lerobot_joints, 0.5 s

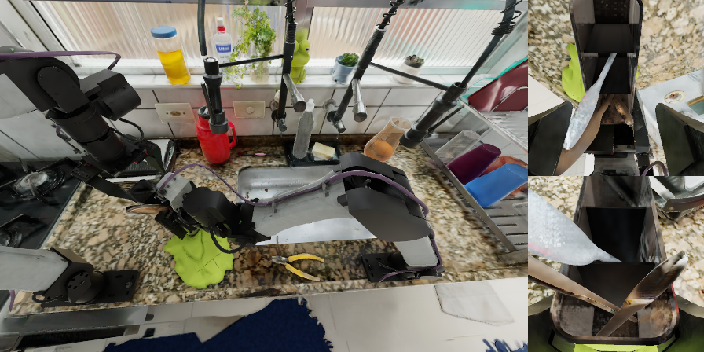R joints 80 132 87 30 17 3, 162 211 94, 46 85 -26, 88 -47 2, 63. L joints -29 82 78 -85 -1 -91, 190 256 190, 3 0 -100, 88 -48 3, 86. Camera -83 0 561, 60 -7 -79, -7 -100 3
{"right_j1.pos": 79.6, "right_j2.pos": 132.0, "right_j3.pos": 86.6, "right_j4.pos": 29.8, "right_j5.pos": 17.1, "right_j6.pos": 3.5, "right_grip.pos": 73, "left_j1.pos": -29.1, "left_j2.pos": 81.8, "left_j3.pos": 78.3, "left_j4.pos": -85.1, "left_j5.pos": -1.1, "left_j6.pos": -90.5, "left_grip.pos": 99}

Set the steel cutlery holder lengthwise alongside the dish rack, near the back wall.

{"right_j1.pos": 79.5, "right_j2.pos": 131.1, "right_j3.pos": 86.8, "right_j4.pos": 31.2, "right_j5.pos": 16.7, "right_j6.pos": 3.2, "right_grip.pos": 26, "left_j1.pos": -29.1, "left_j2.pos": 82.2, "left_j3.pos": 78.5, "left_j4.pos": -86.0, "left_j5.pos": -2.2, "left_j6.pos": -90.9, "left_grip.pos": 100}
